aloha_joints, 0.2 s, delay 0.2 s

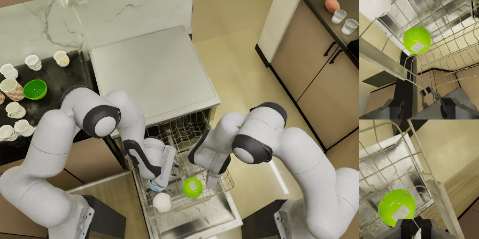R joints 50 56 7 -123 78 157 121, 199 -124 -164, -41 22 -88, -89 12 44, 9. L joints -31 51 -22 -126 -131 148 56, 213 44 -87, -14 -73 -67, 98 -20 2, 40. Camera -155 1 1207, 45 2 -89, 3 -100 -1
[-0.535, 0.891, -0.381, -2.191, -2.283, 2.591, 0.981, 0.51, 0.873, 0.983, 0.118, -2.145, 1.368, 2.748, 2.105, 0.12]

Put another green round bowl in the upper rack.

[-0.208, 0.233, -0.379, -2.654, -1.662, 2.437, 0.759, 0.50, 0.870, 0.984, 0.125, -2.144, 1.363, 2.752, 2.104, 0.16]
